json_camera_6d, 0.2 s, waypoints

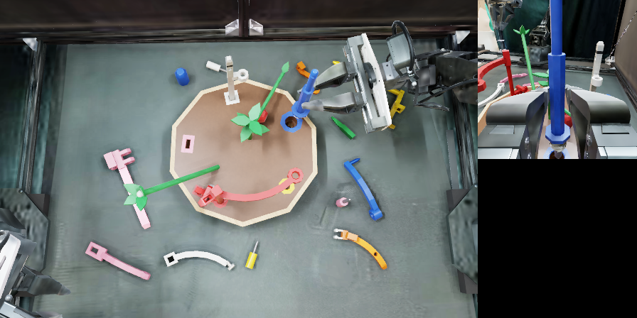R 107 -97 581, -98 21 -2, -21 -96 19, 15. L -236 188 480, 47 37 80, 36 -91 21, 24. Camera 718, -1 -22 -98
{"right": {"position": [0.107, -0.097, 0.581], "rotation": [-0.025, -0.192, -0.981, -0.205, -0.959, 0.194], "gripper": 0.015}, "left": {"position": [-0.236, 0.188, 0.480], "rotation": [-0.803, -0.192, 0.564, 0.365, -0.907, 0.211], "gripper": 0.024}}

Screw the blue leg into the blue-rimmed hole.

{"right": {"position": [0.102, -0.099, 0.584], "rotation": [-0.007, -0.201, -0.980, -0.229, -0.953, 0.197], "gripper": 0.000}, "left": {"position": [-0.236, 0.188, 0.480], "rotation": [-0.803, -0.192, 0.564, 0.365, -0.907, 0.211], "gripper": 0.024}}
